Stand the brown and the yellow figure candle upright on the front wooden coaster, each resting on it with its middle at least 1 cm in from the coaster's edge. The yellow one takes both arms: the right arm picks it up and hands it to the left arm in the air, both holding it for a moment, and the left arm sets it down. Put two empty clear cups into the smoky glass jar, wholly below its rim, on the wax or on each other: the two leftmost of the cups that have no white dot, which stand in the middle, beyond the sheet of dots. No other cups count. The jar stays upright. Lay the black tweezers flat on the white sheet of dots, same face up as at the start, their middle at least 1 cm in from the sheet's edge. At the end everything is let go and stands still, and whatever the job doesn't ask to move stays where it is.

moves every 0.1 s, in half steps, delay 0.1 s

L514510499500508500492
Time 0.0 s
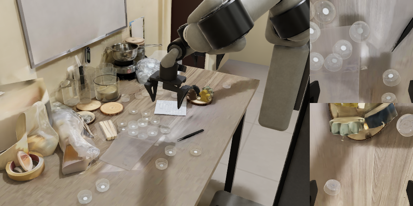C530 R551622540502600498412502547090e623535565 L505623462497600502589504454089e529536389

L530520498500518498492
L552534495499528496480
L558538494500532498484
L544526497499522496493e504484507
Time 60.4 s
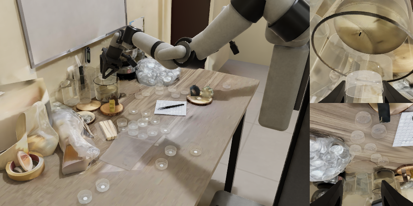C530 R545609540450586510482501402038e635512551 L442629531455589503533520408036e522576457

L495502505
L493504504
L495500505
L496496503
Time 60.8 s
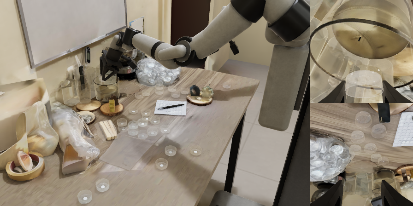C530 R545609540450586510482501402038e635512551 L442630531455589504533521408036e522576458

L497492505
L496494503
L496496503
L496496503
L497494505
L495492503
L497492505
L496494503
L496496503
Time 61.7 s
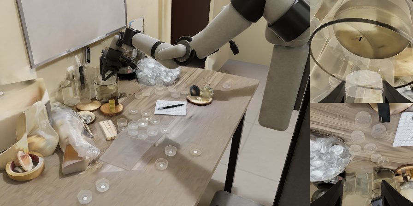C530 R545609540450586510482501402038e635512551 L442630531455589504533521408036e522576458

L496496503
L496496503
L496496501
L498496500
L496502501506494499500
L494512499510488498500
L492518502516484497500
L496532501515482493500
L497532496509488494500
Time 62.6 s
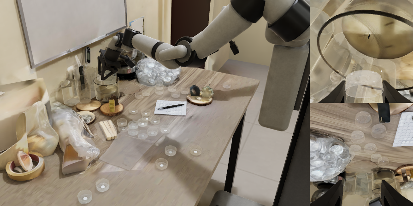C530 R545609540450586510482501402038e635512551 L440631532455589507541527413036e522576459

L498522502
L499516506
L498514502
L495504503
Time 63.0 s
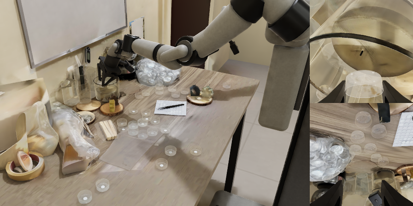C530 R545609540450586510482501402038e635512551 L440638531458590507545528415036e523576462

L495498503
L498502502
L496506503
L498508502
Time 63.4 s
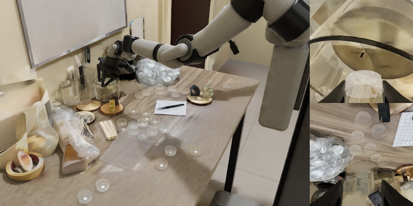C530 R545609540450586510482501402038e635512551 L440639531457590507545528415036e523575463

hold
L499496504
L499496504500502502514
L498498502500502502509
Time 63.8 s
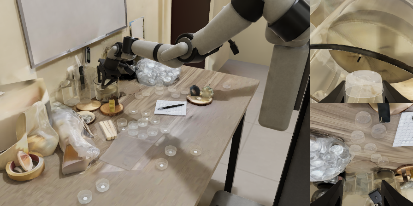C530 R545609540450586510482501402038e635512551 L440640531457590507545528415038e523574464

L498498502
hold
hold
hold
